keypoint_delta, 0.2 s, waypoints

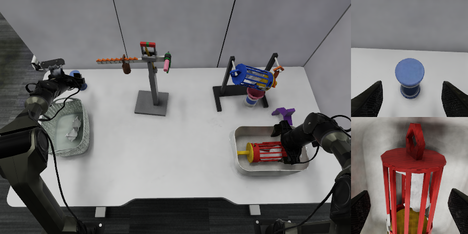R 360 777 280, -9 99 8, 10 9 -99, 85. L -411 736 556, -5 65 76, 100 0 6, 63. Camera 857, 0 89 46, 100 0 0

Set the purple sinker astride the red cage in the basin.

R508467489490498504517502500 L500500500504500500496500500
